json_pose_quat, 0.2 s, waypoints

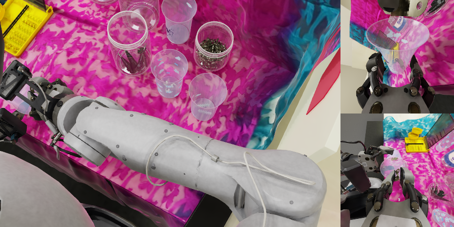R 268 218 183, 12 84 -52, 99 -9 8, 12. L 255 293 115, 98 11 -13, -4 -61 -79, 69. Camera 136 -182 946, 28 15 -95, 48 -88 0
{"right": {"position": [0.268, 0.218, 0.183], "rotation": [0.304, -0.632, -0.602, -0.382], "gripper": 0.012}, "left": {"position": [0.255, 0.293, 0.115], "rotation": [0.324, -0.692, 0.296, -0.573], "gripper": 0.069}}

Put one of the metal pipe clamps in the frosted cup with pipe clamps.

{"right": {"position": [0.268, 0.233, 0.168], "rotation": [0.307, -0.635, -0.600, -0.378], "gripper": 0.000}, "left": {"rotation": [0.324, -0.692, 0.297, -0.573], "gripper": 0.028}}
